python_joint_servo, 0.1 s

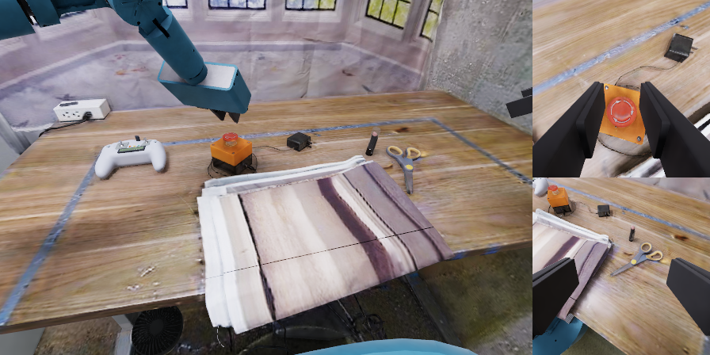R joints 103 38 87 101 -30 50 -29, 354 -473 235, 65 36 -67, 48 -88 0, 72. L joints -35 95 14 -57 73 -61 146, 595 -25 138, 56 -33 -76, -50 -86 0, 28. Torso joints 0. Base. Head -10 39. Camera 58 -10 386, 76 -14 -63, -18 -98 0
right.servo_j([1.792, 0.659, 1.518, 1.760, -0.525, 0.868, -0.515])
right.gripper.move(0.072)
left.servo_j([-0.615, 1.651, 0.248, -1.003, 1.269, -1.069, 2.551])
left.gripper.move(0.028)
torso.move(0.000)
base.move(0.000, 0.000, 0.000)
head.move(-0.180, 0.680)

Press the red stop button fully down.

left.servo_j([-0.607, 1.647, 0.254, -1.021, 1.281, -1.055, 2.536])
left.gripper.move(0.000)
